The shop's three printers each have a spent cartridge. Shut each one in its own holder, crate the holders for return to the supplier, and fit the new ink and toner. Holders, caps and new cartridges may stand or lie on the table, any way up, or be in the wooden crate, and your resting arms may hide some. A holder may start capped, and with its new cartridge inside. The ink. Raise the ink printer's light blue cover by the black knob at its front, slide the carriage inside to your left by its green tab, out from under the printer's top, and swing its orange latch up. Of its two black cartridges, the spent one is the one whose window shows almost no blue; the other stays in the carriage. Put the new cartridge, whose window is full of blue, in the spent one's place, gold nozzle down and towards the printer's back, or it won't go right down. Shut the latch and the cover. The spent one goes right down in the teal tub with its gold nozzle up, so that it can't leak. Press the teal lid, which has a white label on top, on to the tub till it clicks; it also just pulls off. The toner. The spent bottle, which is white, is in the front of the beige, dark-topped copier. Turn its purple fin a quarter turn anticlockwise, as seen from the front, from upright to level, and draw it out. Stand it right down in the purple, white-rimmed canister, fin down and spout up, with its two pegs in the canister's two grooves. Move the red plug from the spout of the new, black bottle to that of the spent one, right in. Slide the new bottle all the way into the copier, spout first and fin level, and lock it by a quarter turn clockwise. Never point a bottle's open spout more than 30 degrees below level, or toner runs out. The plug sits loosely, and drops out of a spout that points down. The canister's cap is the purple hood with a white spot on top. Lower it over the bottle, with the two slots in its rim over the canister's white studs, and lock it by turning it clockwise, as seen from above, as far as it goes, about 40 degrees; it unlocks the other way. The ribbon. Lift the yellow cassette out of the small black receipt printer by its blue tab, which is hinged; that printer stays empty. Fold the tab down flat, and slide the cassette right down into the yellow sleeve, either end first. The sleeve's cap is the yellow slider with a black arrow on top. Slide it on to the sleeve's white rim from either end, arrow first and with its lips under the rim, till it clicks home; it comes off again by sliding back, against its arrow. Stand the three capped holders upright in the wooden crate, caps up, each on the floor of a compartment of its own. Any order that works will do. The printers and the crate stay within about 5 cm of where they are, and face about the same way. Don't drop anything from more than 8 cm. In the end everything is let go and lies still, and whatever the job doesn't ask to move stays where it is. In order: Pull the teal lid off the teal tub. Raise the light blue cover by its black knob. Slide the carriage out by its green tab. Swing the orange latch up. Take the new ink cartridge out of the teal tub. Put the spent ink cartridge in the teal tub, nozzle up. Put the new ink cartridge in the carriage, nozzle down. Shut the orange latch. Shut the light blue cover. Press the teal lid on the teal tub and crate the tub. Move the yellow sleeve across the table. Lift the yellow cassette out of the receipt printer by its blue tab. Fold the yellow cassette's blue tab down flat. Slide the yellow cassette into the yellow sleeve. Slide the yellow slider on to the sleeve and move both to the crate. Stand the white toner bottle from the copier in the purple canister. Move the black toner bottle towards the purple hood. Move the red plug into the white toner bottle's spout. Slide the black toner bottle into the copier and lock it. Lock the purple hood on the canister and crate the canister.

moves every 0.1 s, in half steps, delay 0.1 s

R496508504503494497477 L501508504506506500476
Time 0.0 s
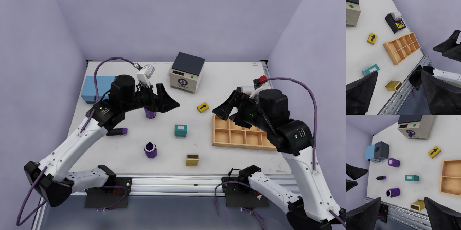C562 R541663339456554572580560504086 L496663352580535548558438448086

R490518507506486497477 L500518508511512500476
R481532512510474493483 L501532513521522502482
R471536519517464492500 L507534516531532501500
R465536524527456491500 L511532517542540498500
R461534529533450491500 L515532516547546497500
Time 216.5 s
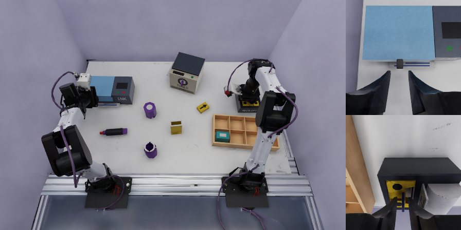C562 R598728389499600498501502600024 L398714391501558581600502498035

hold
R499500499500500500476
R499500499500500500476
R499500499500500500484
hold
R499500496
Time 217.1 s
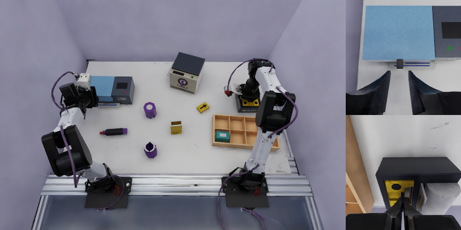C562 R598728389499600499501501600004 L398714391501558581600502498035

R499500496
R499500496
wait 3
R499480496
R499462496
R490440493500498497497
R482420490502496493497
R471394475505496487497
R464372462508494479497
R455346446509494475497
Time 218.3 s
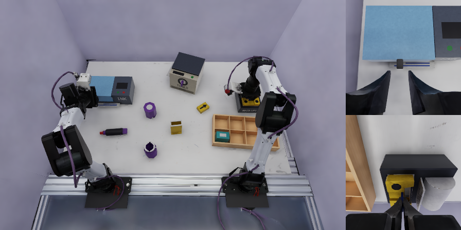C562 R597722388502600499500501600004 L398714391501558581600502498035

R455336443514496471497
R453342448514496468497
R453352453514494468497
R455414485509490478497
R461472512503488489497
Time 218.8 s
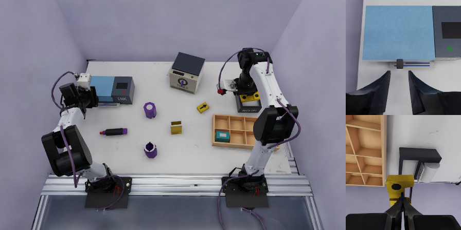C562 R584695380516598507489495599004 L398714391501558581600502498035

R469520537500486497497
R482524539499490499497
R473538553499486501497
R464542564501482507497
R452548575504476510497
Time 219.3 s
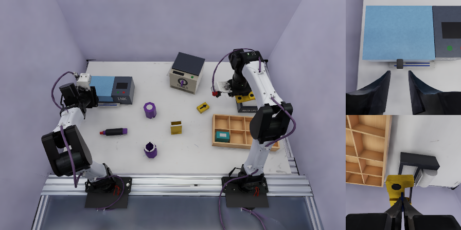C562 R581700382517598502484501599004 L398714391501558581600502498035

R457536565505480509497
R454538568505480509497
R451538571505478511497
R445546579505476514497
R456538564505480511497
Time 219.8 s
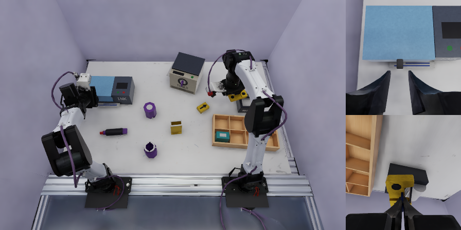C562 R575710390513599500474503597004 L398714391501558581600502498035

R453542564502478511497
R450542566502478511497
R447544575504476513497
R453542558501480510497
R456538547501482510497
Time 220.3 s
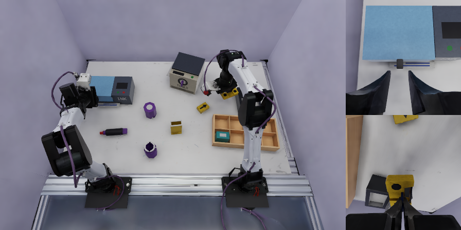C562 R569720400507600499464504593004 L398714391501558581600502498035

R461526543504484510497
R460520546505484509497
R463520540505486509497
R466520537504486507497
R469516529503488506497
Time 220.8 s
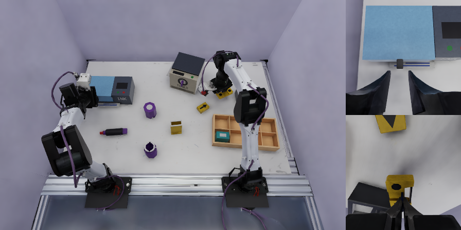C562 R565727405504600498457503590004 L398714391501558581600502498035

R471510530504490507497
R472510526503490506497
R472510523503492506497
R473512520501492504497
R476508515501492504497
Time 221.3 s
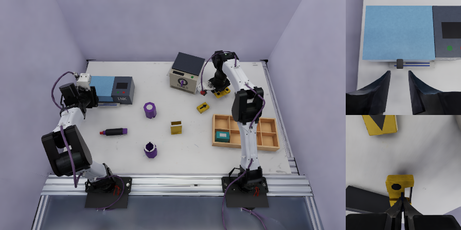C562 R563730409502600499454502589004 L398714391501558581600502498035

R478504512501494504497
R480500508501494504497
R481498509
R481498509
R483498508
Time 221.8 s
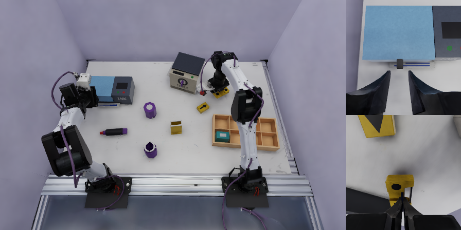C562 R562731409501600499452502588004 L398714391501558581600502498035

R484500507
R490502501
R494502500
hold
hold
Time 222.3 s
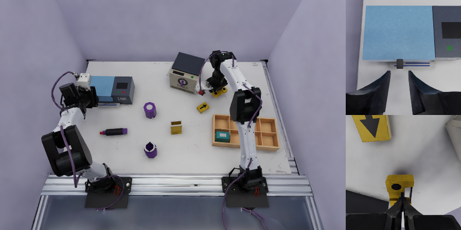C562 R560731410499600499451500587004 L398714391501558581600502498035

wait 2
R504510502
R506522503
R508534503500502500497
R510546502
R508546500503502503497
R506540503507502504497
R504532502519502512497
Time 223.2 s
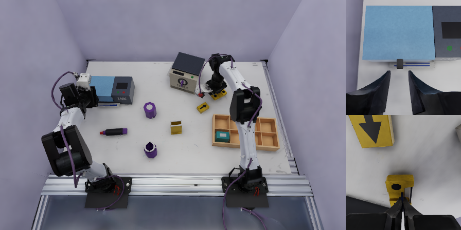C562 R560737409500600497450503587004 L398714391501558581600502498035

R506520500529504519496
R506522497537504525497
R507522499542502527497
R507524499542502527497
R507524496542502527497
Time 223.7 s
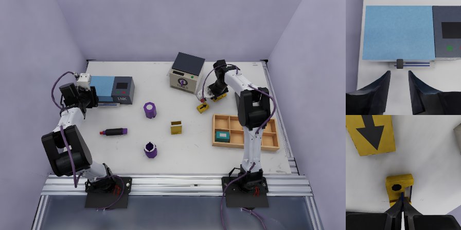C562 R560738408489598517451480585004 L398714391501558581600502498035

R509526495540504528497
R507528493540504528497
R509530492539504527497
R509532492539504527497
R509534492535504525497
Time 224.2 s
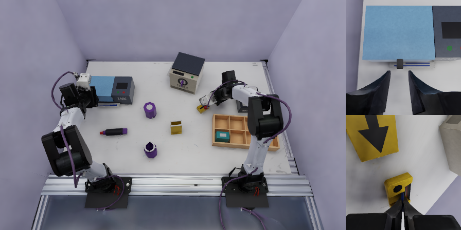C562 R560738408474586543457450575004 L398714391501558581600502498035

R509536489530504524497
R510536488521506519497
R510536482514506515497
R511536479504508510497
R511538476500508508497
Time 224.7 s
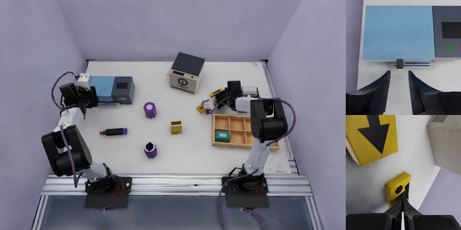C562 R560738409463571560463430561004 L398714391501558581600502498035

R512538475494508505514
R512538475491508505508
R512538475490506504506
R514542471486508502500
R515540472486508502500
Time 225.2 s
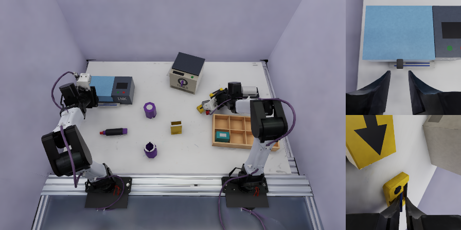C562 R560737410462568563465427558011 L398714391501558581600502498035

R514540474486508502500
R514540474486506502500
R512536475486506500500
R515522472484506498500
R516508471482506495500
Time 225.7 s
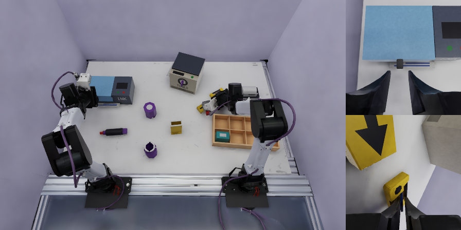C562 R560737410461566564466425557010 L398714391501558581600502498035

R519494468482504492500
R522480465482504492500
R522468468482504490500
R521454475488504490500
R512456489485502487500
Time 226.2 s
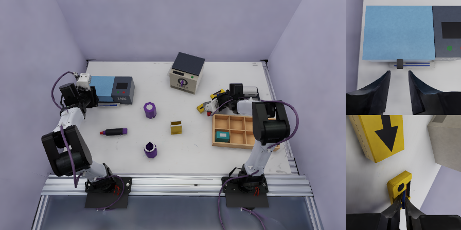C562 R561737405463572559465431563010 L398714391501558581600502498035

R503456500482500484500
R498456513477498478500
R495458518472498474500
R492462521470496471500
R492468515466494469500
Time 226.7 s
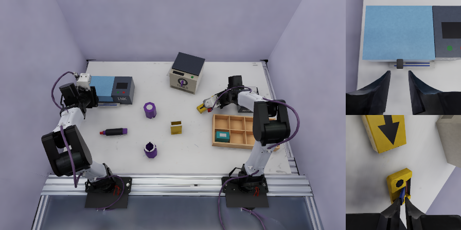C562 R563735404471585544462447576011 L398714391501558581600502498035

R495470510463494469500
R497468508463494469500
R497468506465494472500
R499468501468492472500
R500468497475492477500
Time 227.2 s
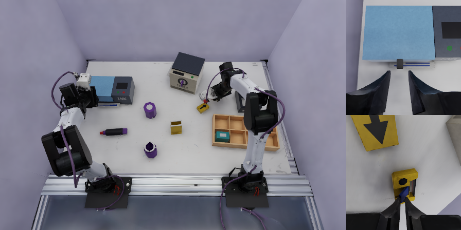C562 R562736406484597520456475586011 L398714391501558581600502498035

R499466499481494480500
R497464500489494486500
R496464504495494489500
R496466507502494493489
R494466511504494496489
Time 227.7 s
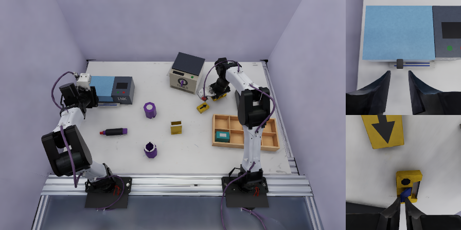C562 R562735405492600505453492588010 L398714391501558581600502498035

R494468514507494496493
R492468515509494497493
R492470518510494499493
R492476518510496499493
R495480515508496500493
